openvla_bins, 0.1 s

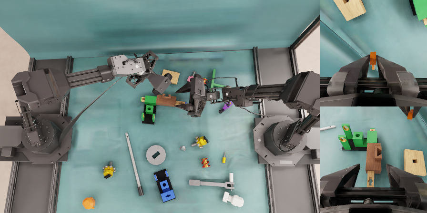R 72 -31 1020, -84 7 54, 11 -95 29, 54. L -69 -148 1037, -1 -5 100, -62 78 4, 11. Camera 1039, -1 -28 -96

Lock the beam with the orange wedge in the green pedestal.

128 128 128 128 128 128 198 130 123 127 135 147 116 0
